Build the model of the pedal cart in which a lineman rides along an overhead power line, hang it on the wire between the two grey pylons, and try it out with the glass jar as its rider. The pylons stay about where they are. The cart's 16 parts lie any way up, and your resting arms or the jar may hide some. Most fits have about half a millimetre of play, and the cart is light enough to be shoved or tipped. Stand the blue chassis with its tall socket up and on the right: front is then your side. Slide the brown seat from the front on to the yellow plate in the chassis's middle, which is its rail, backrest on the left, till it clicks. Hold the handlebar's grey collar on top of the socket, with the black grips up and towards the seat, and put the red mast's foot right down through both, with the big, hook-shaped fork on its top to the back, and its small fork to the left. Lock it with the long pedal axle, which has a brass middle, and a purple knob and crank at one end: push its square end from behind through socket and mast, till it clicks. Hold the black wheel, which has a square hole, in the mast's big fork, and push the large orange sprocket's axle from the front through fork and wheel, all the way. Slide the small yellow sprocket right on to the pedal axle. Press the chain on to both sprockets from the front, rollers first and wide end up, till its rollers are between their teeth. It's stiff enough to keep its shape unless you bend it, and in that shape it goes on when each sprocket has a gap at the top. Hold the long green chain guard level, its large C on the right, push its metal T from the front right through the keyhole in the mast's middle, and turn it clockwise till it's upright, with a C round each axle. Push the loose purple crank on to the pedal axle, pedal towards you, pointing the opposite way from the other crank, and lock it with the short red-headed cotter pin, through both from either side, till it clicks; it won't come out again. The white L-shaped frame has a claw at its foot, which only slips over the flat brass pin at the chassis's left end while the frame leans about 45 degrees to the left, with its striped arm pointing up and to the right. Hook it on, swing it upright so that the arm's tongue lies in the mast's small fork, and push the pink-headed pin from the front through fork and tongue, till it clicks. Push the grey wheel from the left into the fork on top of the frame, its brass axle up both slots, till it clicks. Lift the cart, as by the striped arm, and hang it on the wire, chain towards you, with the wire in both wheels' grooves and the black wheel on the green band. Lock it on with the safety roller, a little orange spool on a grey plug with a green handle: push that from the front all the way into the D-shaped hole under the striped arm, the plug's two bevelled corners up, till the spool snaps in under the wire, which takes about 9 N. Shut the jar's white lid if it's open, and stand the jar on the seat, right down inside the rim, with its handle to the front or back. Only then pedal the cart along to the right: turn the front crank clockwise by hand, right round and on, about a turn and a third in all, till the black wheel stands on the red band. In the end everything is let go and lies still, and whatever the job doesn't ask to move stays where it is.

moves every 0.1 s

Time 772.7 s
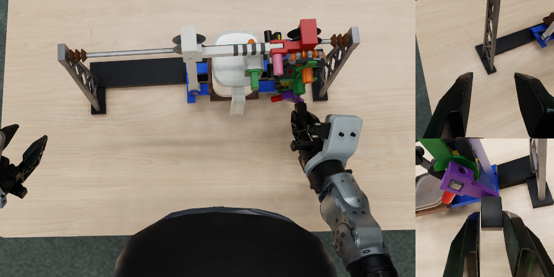C579 R538690299477545587592538505017e556643220 L441658284532558575593498462038e432623205

R495506499
R496505499
R496503500
R496502501
